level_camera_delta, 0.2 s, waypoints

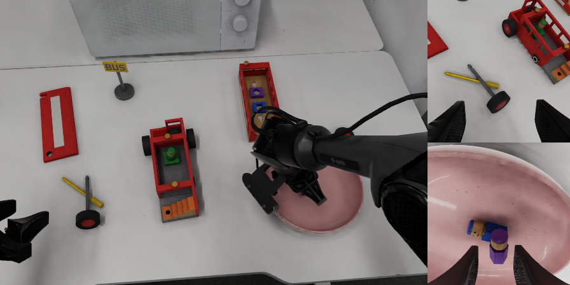R 173 639 324, 37 90 22, -52 0 85, 30. L -293 515 196, 36 67 65, 92 -15 -36, 59. Camera 693, 0 85 53, 100 0 0

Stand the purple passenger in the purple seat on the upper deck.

R501507502501501500501 L500500500500500500501
